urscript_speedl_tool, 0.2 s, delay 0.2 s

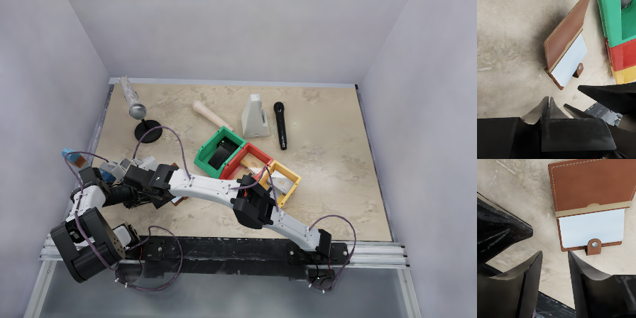R -248 895 335, -26 90 35, 80 0 60, 36. L -300 907 342, 60 65 47, 69 -71 10, 0. Camera 950, 1 88 48, 100 -1 0

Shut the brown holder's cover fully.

speedl(in_tool([-0.009, 0.053, 0.007, 0.06, -0.19, -0.12]), a=5) # right
rq_move(152) # right
speedl(in_tool([-0.011, 0.021, 0.041, -0.02, -0.08, -0.32]), a=5) # left
rq_move(255) # left
